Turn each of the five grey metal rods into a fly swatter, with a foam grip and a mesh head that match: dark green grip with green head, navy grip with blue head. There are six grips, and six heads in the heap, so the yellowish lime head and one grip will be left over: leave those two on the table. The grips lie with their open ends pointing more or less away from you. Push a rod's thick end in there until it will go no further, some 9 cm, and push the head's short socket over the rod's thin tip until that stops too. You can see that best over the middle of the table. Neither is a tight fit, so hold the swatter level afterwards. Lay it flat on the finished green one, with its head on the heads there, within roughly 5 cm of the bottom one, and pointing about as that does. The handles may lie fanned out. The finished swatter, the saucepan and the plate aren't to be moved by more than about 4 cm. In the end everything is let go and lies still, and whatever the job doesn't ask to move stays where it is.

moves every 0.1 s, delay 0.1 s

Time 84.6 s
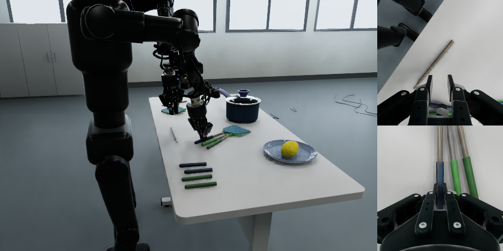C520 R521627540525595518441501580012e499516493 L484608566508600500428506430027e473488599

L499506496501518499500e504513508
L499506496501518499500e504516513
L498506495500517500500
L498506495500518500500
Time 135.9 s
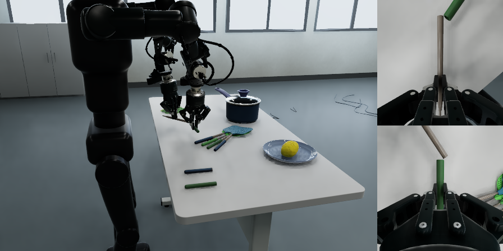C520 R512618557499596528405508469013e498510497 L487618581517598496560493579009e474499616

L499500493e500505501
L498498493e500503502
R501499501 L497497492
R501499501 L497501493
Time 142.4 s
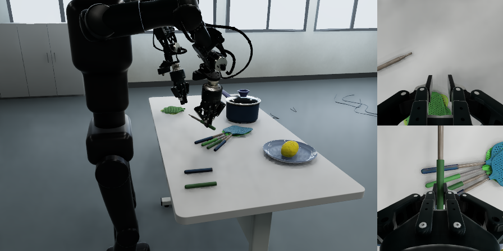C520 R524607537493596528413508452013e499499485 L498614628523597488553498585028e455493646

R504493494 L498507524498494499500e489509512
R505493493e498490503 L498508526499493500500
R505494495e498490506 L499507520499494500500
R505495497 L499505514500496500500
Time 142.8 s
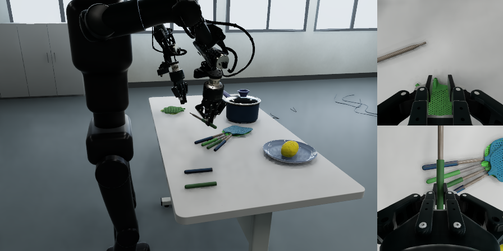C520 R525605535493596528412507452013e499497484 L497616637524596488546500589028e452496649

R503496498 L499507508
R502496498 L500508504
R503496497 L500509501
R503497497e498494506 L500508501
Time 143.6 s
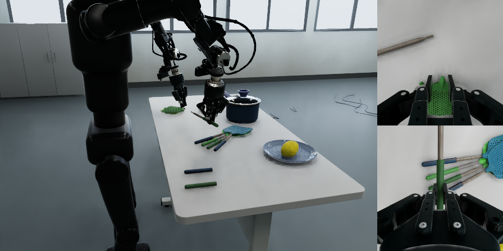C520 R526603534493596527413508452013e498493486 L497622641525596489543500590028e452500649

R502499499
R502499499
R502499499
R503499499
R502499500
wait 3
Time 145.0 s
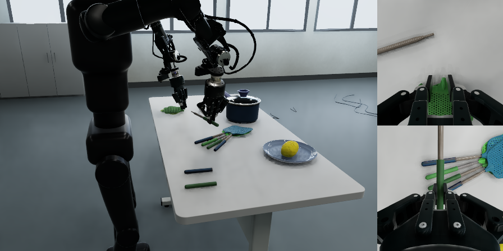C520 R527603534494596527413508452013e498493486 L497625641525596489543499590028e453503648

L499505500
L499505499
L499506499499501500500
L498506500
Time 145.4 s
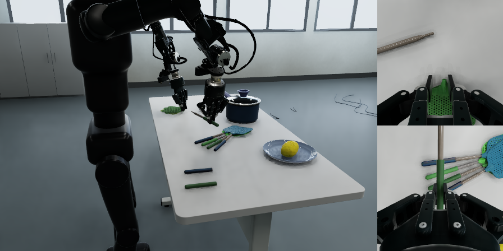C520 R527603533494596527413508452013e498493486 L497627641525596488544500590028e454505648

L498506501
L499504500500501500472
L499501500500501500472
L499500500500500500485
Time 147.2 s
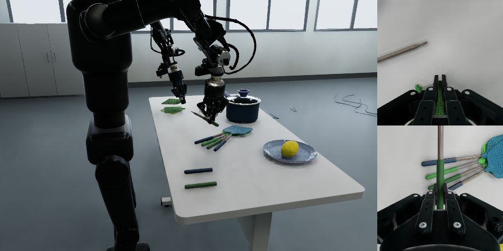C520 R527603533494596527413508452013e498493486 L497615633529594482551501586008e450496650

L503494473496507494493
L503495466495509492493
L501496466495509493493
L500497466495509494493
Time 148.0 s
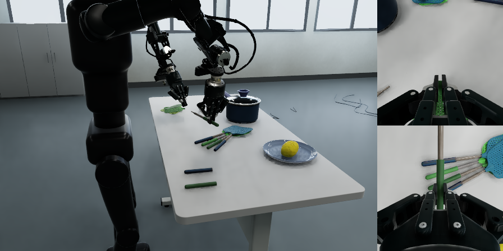C520 R527603533494596527413508452013e498493486 L499611607539583461571500571008e450499651

L500498464495509493493
L499498464494509494493
L499497463494510494493
L499497464495509494493
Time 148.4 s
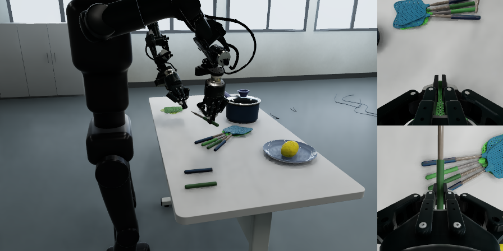C520 R527603533494596527413508452013e498493486 L499609592542576450580496560008e453502649

L500498466495508494493
L499498470495508495493
L500499476496507496493
L501499480497505496493
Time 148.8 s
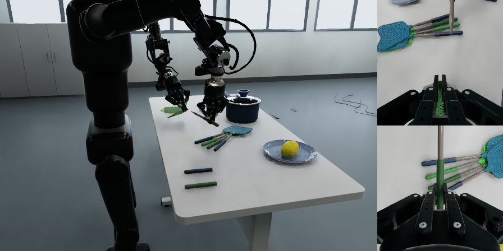C520 R527603533494596527413508452013e498493486 L499608580541569440585494552008e456506647

L501499485498503497493e501509499
L501500488e501508499
L502502491499501499493
L502502491
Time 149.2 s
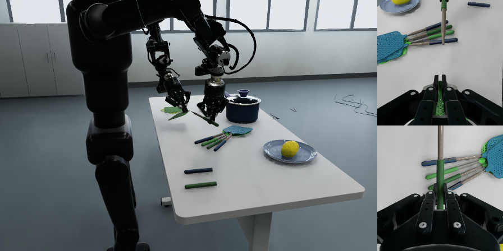C520 R527603533494596527413508452013e498493486 L500608575541567438587492549008e457509646

L503501492
L503501492500501499493
L503501492
L502501493
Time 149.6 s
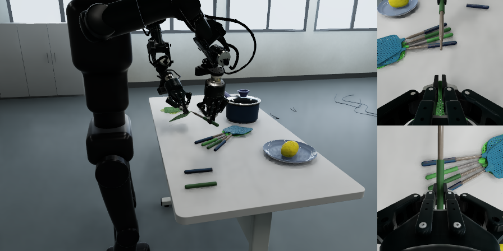C520 R527603533494596527413508452013e498493486 L501608573541566437587491548008e458510644

L501501496
hold
hold
hold
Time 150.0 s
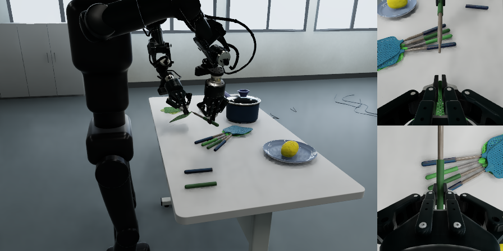C520 R527603533494596527413508452013e498493486 L501608571541566437587491548008e459510643

L507495492
L512489484500501501493
L512488482
L510491486
L507496488
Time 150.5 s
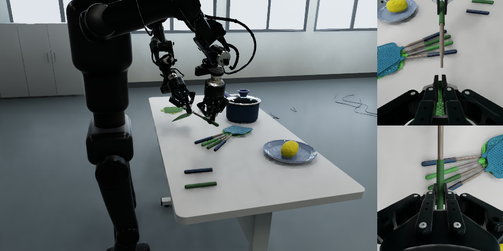C520 R527603533494596527413508452013e498493486 L505605566540567437588492548008e461509641

L506497488
L503497490
L502497492
L500498493
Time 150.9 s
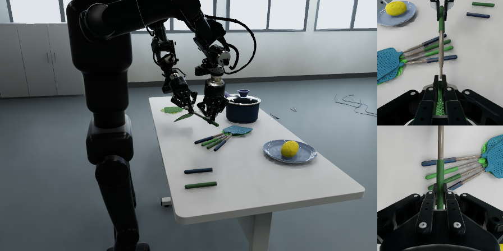C520 R527603533494596527413508452013e498493486 L507604562540567437588492547008e463509639

L499498492
L499498493
L500498494
L504498497
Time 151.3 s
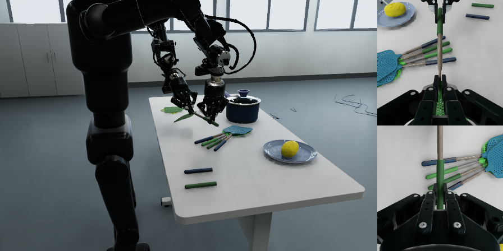C520 R527603533494596527413508452013e498493486 L506604560540567437588492548008e464509637

L508497498
L505497497
L500497496
L500495495
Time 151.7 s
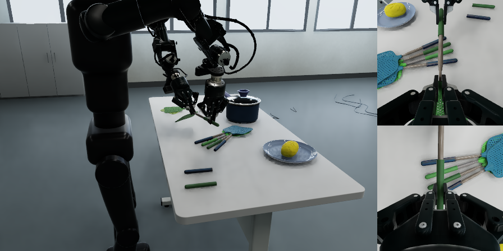C520 R527603533494596527413508452013e498493486 L508604560540567437588492547008e464509637

L500495495
L501495497
L500496497
L501495497
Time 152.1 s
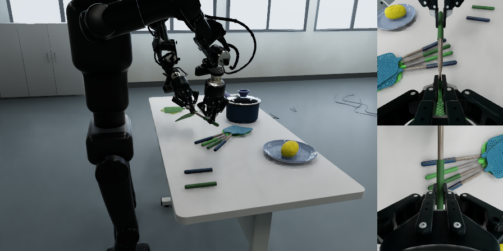C520 R527603534494596528413508452013e498493486 L508603559540567437588492547008e465508637

L501495496
L502496496505500502493
L502496495511499505493
L502496494513500506493
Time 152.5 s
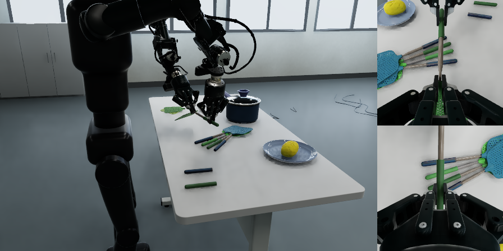C520 R527603534494596527413508452013e498493486 L508603559538572442587492548008e466506634

L502497493513501507493
L503498494513500507493
L503498495513500506493e510492477
L503499496513500506493e509493475
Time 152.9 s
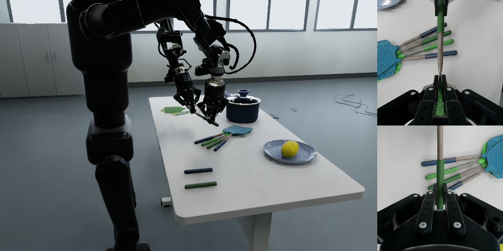C520 R527603534494596527413508452013e498493486 L508603558530586458588493548008e471500625

L503500495513500506493
L504499494513501506493
L504499494513500506493
L504499493507500503493
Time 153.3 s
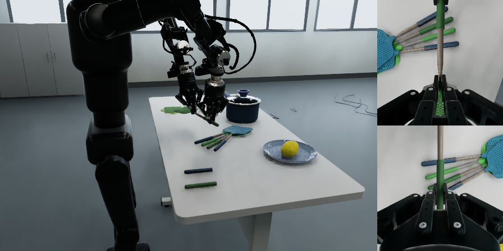C520 R527603534494596527413508452013e498493486 L509605557519596479588493548008e474498613

L504499492e502492481
L503500495e501491485
L505498495
L504499494
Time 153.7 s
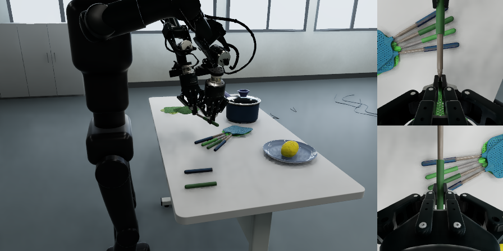C520 R527603533494596527413508452013e498493486 L510605555519596480588493547008e475496606

L503499495
L503499494496501498493
L503499493493501496493e499498507
R499499502 L502499495494500498493e499498504
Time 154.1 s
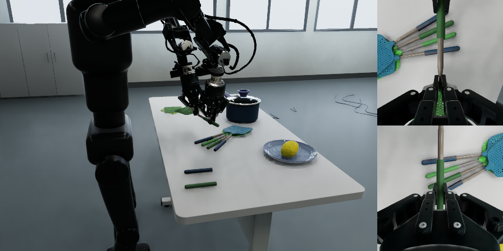C520 R527603533494596527412508452013e498493486 L511605553521595477588492547008e475496606

R499499503 L502497496
R499499503 L502497497
R499499503 L503497497
R499499503 L503497497
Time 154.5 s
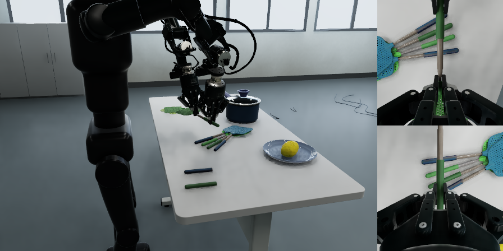C520 R527603533494596527412508452013e498493486 L511605553520595475588493547008e475496607

R499499503 L503497497
R499499503 L503497497
R499499503 L503497497
R499499503 L503497497499500499514
R499499503 L503497497499500499513
R499499502 L502498497499500499509
R500501498 L500500500
R501501498
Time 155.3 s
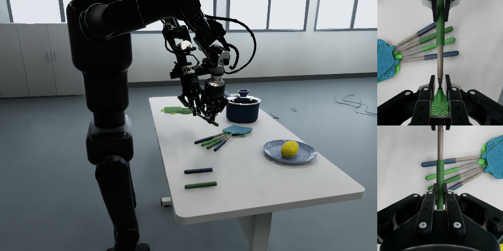C520 R526603534494596528413508452013e498493486 L512604552521594474588493547019e475495607

R501500498
hold
L499489501
L499477501
L500477511502505500500
L498483520504510501500
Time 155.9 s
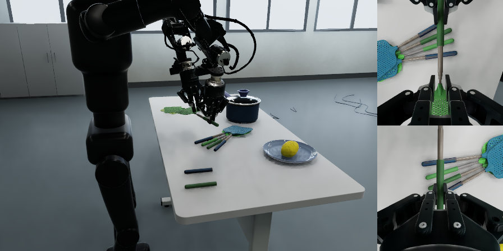C520 R527603533494596527413508452013e498493486 L511598553520595474590493544019e474491609

R503502498500505500490e500499504 L496492531506513502500
R505505497500510501490e500501503 L495498535506515502500
R503504498500507501490 L496500525504509501500
R505505497501510501490 L496500524504509502500e496489499
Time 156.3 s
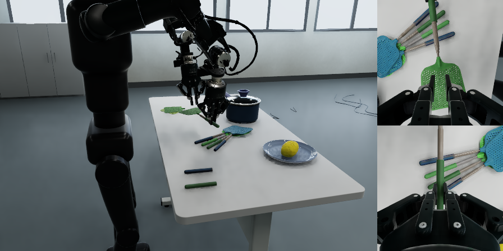C520 R528604532496596528409507460013e498493486 L508596565513597479596493527019e471485612

R508507495501515501490 L494500531505515503500e496488499
R506506496501511501490 L499499525505511501500
R505506497502511501490 L498499524504510501500
R508507496502516501490 L495500531505514502500
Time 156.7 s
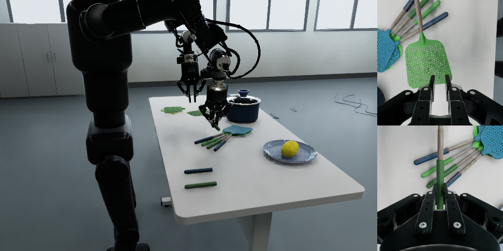C520 R531606530499596529403507475013e498495484 L506597574507598482599495510019e470482612

R505506496501512501490 L498500525504509501500
R505506496501512501490 L498500524504511501500
R507507495502517502490 L496500531505516502500
R508509493502519502490 L498501534505517501500
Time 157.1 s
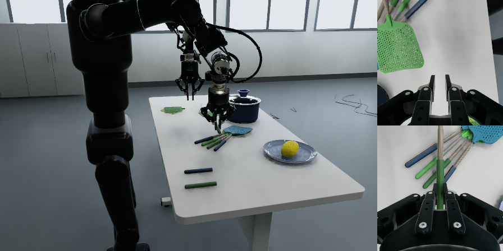C520 R535608527505595531400505499013e499498482 L503597587500599489599498487019e469481614

R509509493501519502490 L499501531504518500500
R509509494501518502490 L499502528503518500500
R510509494502518501490 L501502526502518500500
R509510493502518501490 L502502523501519500500
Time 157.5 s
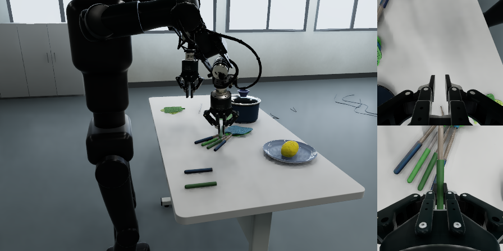C520 R539612523511595531404503526013e499501479 L502598599498600494591499459019e468480616

R508511493502518502490 L501503522500518500500
R506517497501512501490 L501504521500518500500
R504523500500507501490 L502504521501518500500e502501495
R501526505500503501490 L502504521501518499500e503501494
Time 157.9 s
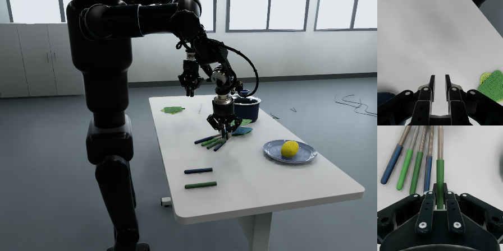C520 R542618520516594529410501544013e500507478 L502599607496600494576499436019e468481618

R500527506 L503503522501520499500
R499519506 L503503521500519500500
R499512506 L502504521500518500500
R501506506 L502504521500518499500
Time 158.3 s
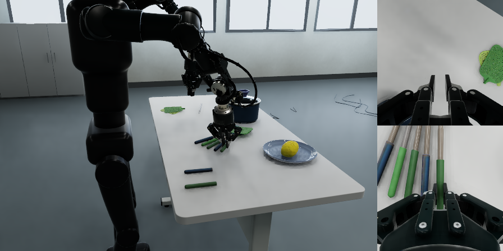C520 R543626522516594529411502545013e500514481 L503600616496600497554499416019e468482619

R500505506 L502504521500518499500
R500503504 L501504521501518500500
R499502503 L501504521501518500500
R499501502 L501505521500518500500
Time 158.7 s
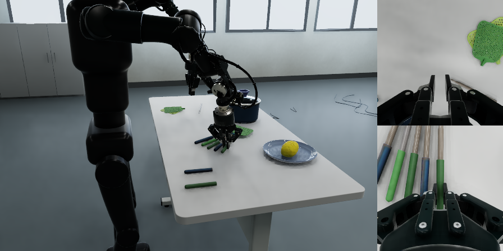C520 R543627523516594529410501545013e500515482 L504601624497600499531500405019e468484622

R498501502 L501505521500518500500
R499501502 L502504519500518500500
R499501502 L502504517500518500500
L502505515500518499509
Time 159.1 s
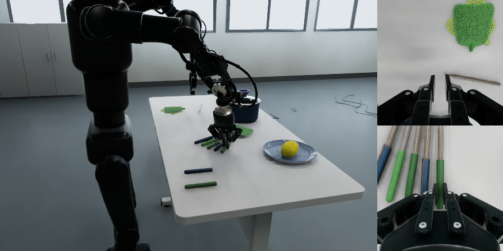C520 R543627523516594529410501545013e500515482 L505603634497600501499501400019e467488626

L502505514501518499509
L503505512501518500505
L503505511501518500500
L504506509502518499500
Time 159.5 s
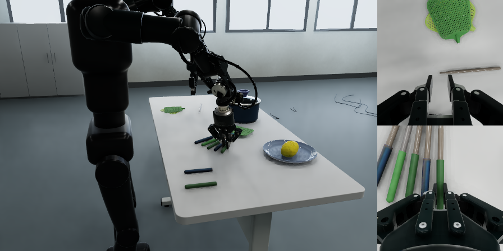C520 R543627523516594529410501544013e500516482 L506604639498600503471502404027e467491628

L504506508502519499500
L503506507502519500500
L503506507502519500500
L504506507502519499500
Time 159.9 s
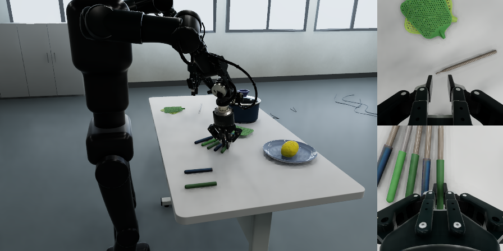C520 R543627523516594529410501544013e500516482 L508606642500600506448505414027e468493628

L503506507502519499500e499506504
L502506507502519500500e499506505
L504506507502518499500
L504505508502518499500
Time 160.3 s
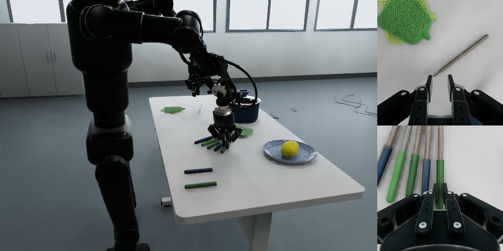C520 R543627523516594529410501544013e500516482 L510608646504600508426508433027e468495628

L503505507502519500500
L503506507502519500500
L503506507502519499500
L502506508502519499500
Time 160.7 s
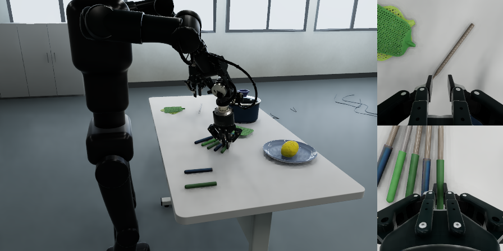C520 R543627523516594529410501544013e500516482 L513610649509599509409512460027e469497628

L503506508503519500500
L503506508503519500500
L504506507502519499500
L503506508502519499500
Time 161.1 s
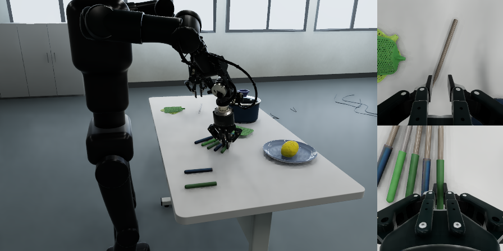C520 R543627523516594529410501544013e500516482 L515611652512599510402513484027e469499628

L503506508502519499500
L503512507502516500500
L503516506502512500500
L501514503501509500500
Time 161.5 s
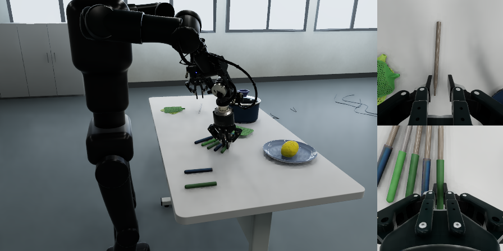C520 R543627523516594529410501544013e500516482 L517614655516598509402515510027e470503628

L500512502501504500500
Re500502495 L500511502
Re500502495 L500510501
R501500497 L500509500
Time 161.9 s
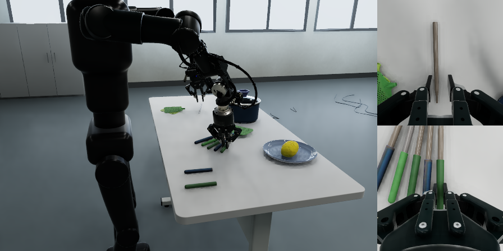C520 R542627524515594529410501544013e500516482 L518619656517598509402515515027e470509628

R501500498 L500509499
R501500498 L499509499
R501500498 L499509499
L499506499
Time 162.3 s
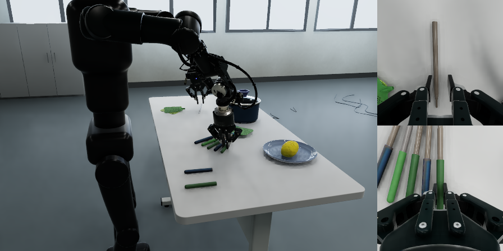C520 R543627523516594529410501544013e500516481 L518622656517598509402515515027e470512628

L499503499
hold
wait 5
L500503500
L499506500
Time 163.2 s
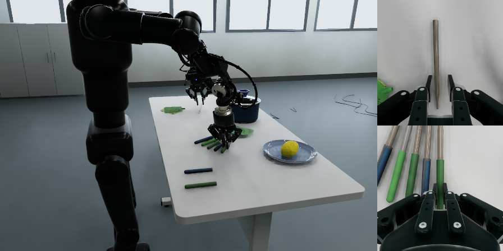C520 R543627523516594529410501544013e500516481 L518623656517598509402515515027e469513628

L499506500
L500506500
L500507500
L499507499
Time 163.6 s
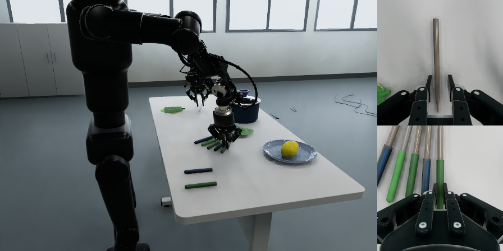C520 R543627523516594529410501544013e500516481 L518625656517598509402515515027e469516628

L499506499
L500507500
L500506501
L499504500
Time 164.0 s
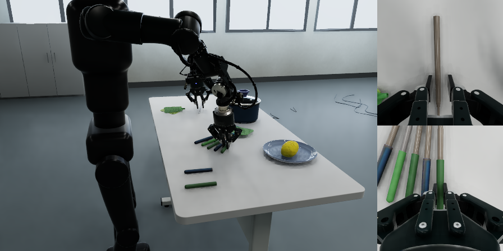C520 R543627523516594529410501544013e500516481 L518628656517598509402515515027e469519628

L500502500
L500502500
L500502500
L500502500
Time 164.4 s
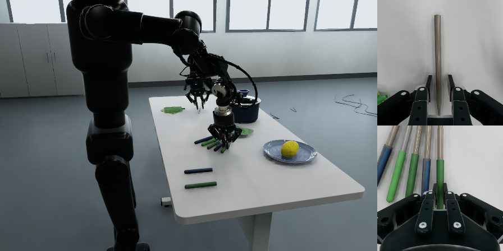C520 R543627523516594529410501544013e500516481 L518629656516598509402515515027e468520628

L500502500
L499502500
L499503499
L500500500
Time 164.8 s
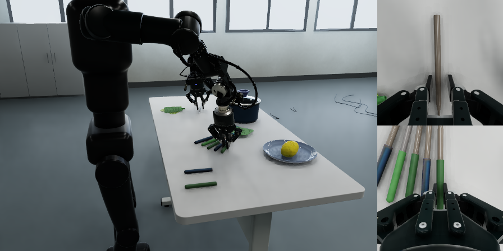C520 R543627523516594529410501544013e500516481 L518629656517598509402515515027e468521628

hold
hold
hold
hold
R500500500500500500514 L500500500500500500472
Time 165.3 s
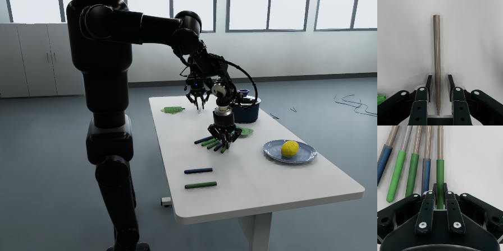C520 R543627523516594529410501544013e500516481 L518629656517598509402515515027e468521628

R500500500500500500507 L500500500500500500472
L500500500500500500485
L500500500500500500492
L500500500500500500492
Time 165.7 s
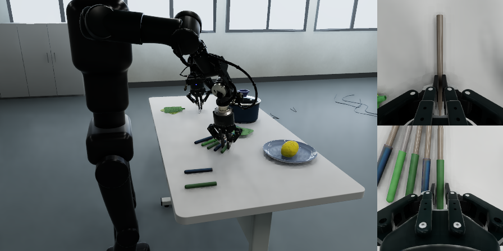C520 R543627523516594529410501544020e500515481 L518629656517598509402515515009e468519628

L500500500500500500492
R499485500 L500487499
R499470500 L499473498
R500465492501504499514 L500470499501494499492
R496469482501507500514 L499476496500489499492
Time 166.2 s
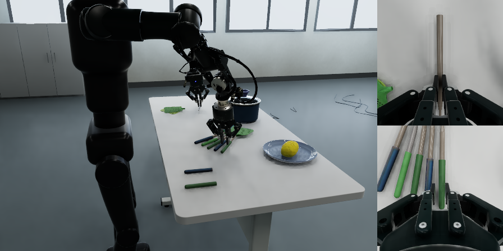C520 R542620522515594529411501545022e500510478 L517624655516598509402514514009e469513627

R494476480500507500509 L499484494499491500492
R493486477500509500500 L500490495499491500492
R489494470500511501500 L497496495500488500492
R488498465499512501500 L496498495500488500492
